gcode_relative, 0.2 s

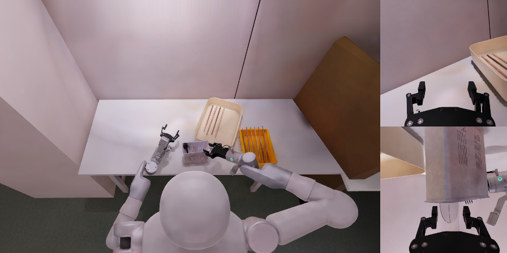R 435 -103 184, 56 66 -51, -74 67 5, 42. L 588 97 137, 90 -43 8, -39 -88 -26, 69. Camera -81 16 1206, 54 -2 -84, -4 -100 0

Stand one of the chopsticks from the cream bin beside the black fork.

T1 G91 G1 X-1.5 Y-6.8 Z10.7 A2.7 B2.5 C-1.9 S42.2
